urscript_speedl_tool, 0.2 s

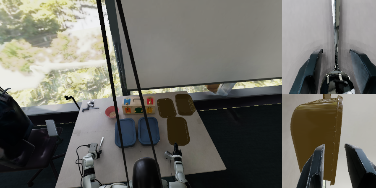R 242 943 369, 9 13 99, 1 -99 13, 24. L -360 995 347, 7 77 63, 100 -2 -9, 37. Camera 1007, -2 72 70, 100 2 0

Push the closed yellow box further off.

speedl(in_tool([0.000, 0.000, 0.000, 0.00, 0.00, 0.00]), a=5) # right
rq_move(182) # right
speedl(in_tool([-0.004, -0.004, 0.002, 0.00, 0.00, 0.00]), a=5) # left
rq_move(145) # left
